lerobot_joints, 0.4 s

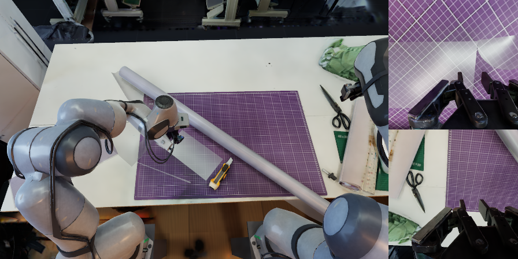R joints -28 -17 -1 -119 6 111 -36, 449 -532 404, 17 1 -99, -9 100 0, 31. L joints 29 27 -45 -134 38 149 -6, 474 128 24, 0 -1 -100, 64 77 -1, 39. Camera 8 32 1056, 45 -1 -89, -3 -100 0
{"right_j1.pos": -28.1, "right_j2.pos": -16.9, "right_j3.pos": -1.3, "right_j4.pos": -118.9, "right_j5.pos": 5.8, "right_j6.pos": 110.8, "right_j7.pos": -36.2, "right_grip.pos": 35, "left_j1.pos": 29.0, "left_j2.pos": 27.4, "left_j3.pos": -45.0, "left_j4.pos": -134.1, "left_j5.pos": 37.5, "left_j6.pos": 149.0, "left_j7.pos": -6.1, "left_grip.pos": 44}

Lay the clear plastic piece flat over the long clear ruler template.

{"right_j1.pos": -28.1, "right_j2.pos": -16.9, "right_j3.pos": -1.3, "right_j4.pos": -118.9, "right_j5.pos": 5.8, "right_j6.pos": 110.8, "right_j7.pos": -36.2, "right_grip.pos": 36, "left_j1.pos": 27.8, "left_j2.pos": 27.9, "left_j3.pos": -44.3, "left_j4.pos": -133.0, "left_j5.pos": 37.6, "left_j6.pos": 148.5, "left_j7.pos": -6.3, "left_grip.pos": 44}
